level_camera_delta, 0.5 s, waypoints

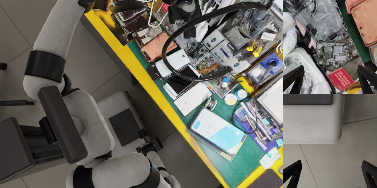R 45 1339 -54, -1 100 1, 89 0 46, 90. L 167 874 475, 0 100 6, -99 1 -12, 79. Base. Camera 958, 0 98 19, 100 0 0

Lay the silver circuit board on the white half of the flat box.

R500500500500500500499 L497558493500498501499 B500500500
